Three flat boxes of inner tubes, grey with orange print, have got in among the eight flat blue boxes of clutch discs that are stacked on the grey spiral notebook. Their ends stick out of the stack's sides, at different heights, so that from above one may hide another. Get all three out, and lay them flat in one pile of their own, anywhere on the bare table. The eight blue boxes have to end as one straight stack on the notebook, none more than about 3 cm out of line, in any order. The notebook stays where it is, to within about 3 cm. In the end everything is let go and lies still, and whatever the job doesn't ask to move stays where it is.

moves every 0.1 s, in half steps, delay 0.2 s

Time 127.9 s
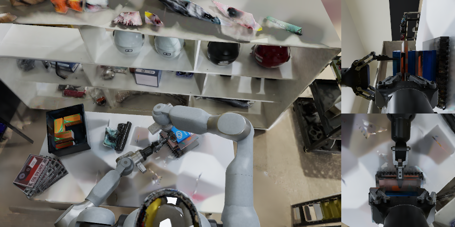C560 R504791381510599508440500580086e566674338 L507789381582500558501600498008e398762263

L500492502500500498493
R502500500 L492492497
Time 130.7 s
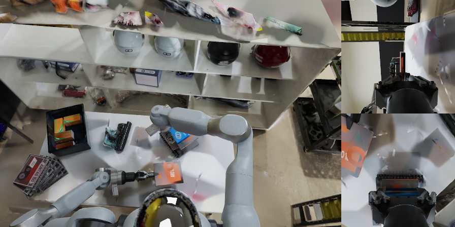C560 R502791379511599508440500580086e567680338 L493793327598515513485599498007e371733257

L541544515499512506494e523530559
L532544516499510506494
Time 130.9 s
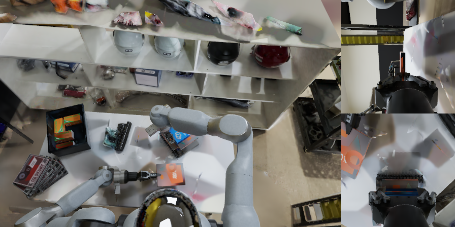C560 R502791379511599508440500580086e567680338 L497797327598517508484599498007e373736259

L533544514497510506494
L531542512498508504494e524522549
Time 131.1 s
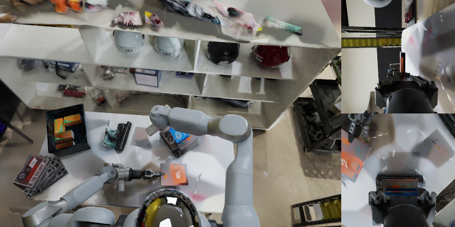C560 R501791379511599508440500580086e567680338 L501800329598518504482598499007e376740265

L523534513500506504494e516506552
L515530508498504504494
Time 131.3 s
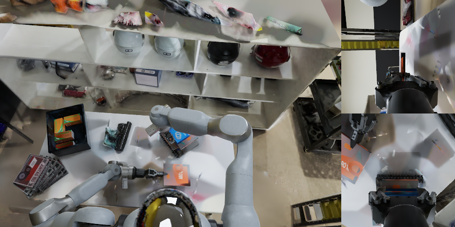C560 R501791379511599508440500580086e567680338 L505804330598519500481598499007e379743269

L511526505498504502494
L506524503e506498531
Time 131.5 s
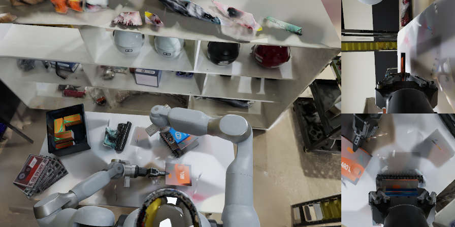C560 R501791379511599508440500580086e567680338 L507807331598520498480598499007e381744273

L503520504e502488536
L504518502500502504494
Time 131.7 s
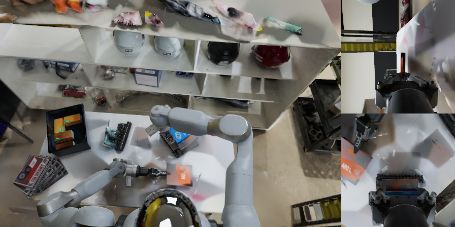C560 R501791379511599508440500580086e567680338 L509809331598520497480598499007e382745276

L504518500
L502516502
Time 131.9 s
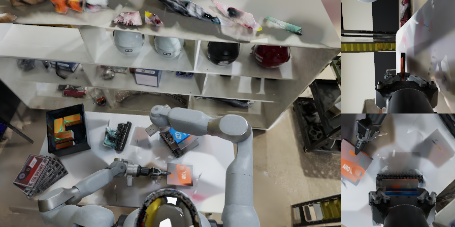C560 R501791379511599508440500580086e567680338 L509810332598521497479598499007e382744279

L500518500e501492524
L498512500e499488524
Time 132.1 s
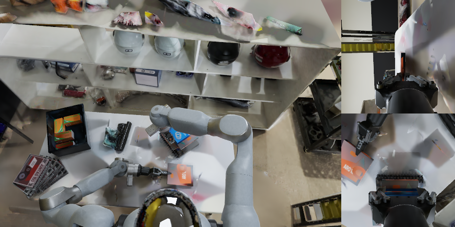C560 R501791379511599508440500580086e567680338 L510811332598521496479598499007e383744280

L496508500
L494506499
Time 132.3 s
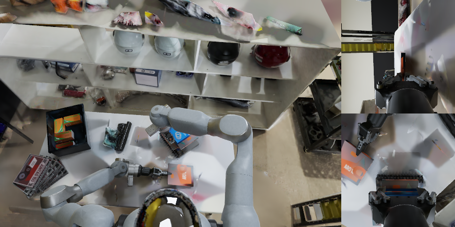C560 R501791379511599508440500580086e567680338 L510812332598521496479598499007e383744282

L496504500
L498502500
